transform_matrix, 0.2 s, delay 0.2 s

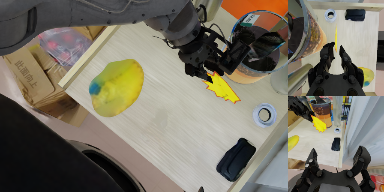R 252 -244 143, 96 14 -26, 15 -99 2, 121. L 459 -45 115, -3 -67 -74, -100 -2 6, 14. Camera 210 -40 1023, 12 10 -99, 63 -78 0
right matrix: 0.253 0.145 0.957 0.252 0.052 -0.989 0.137 -0.244 0.966 0.015 -0.257 0.143; gripper: 0.121
left matrix: 0.050 -0.998 -0.033 0.459 -0.745 -0.016 -0.667 -0.045 0.665 0.058 -0.744 0.115; gripper: 0.014

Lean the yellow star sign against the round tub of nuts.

left matrix: 0.049 -0.998 0.033 0.464 -0.745 -0.059 -0.664 -0.045 0.665 0.008 -0.747 0.115; gripper: 0.015
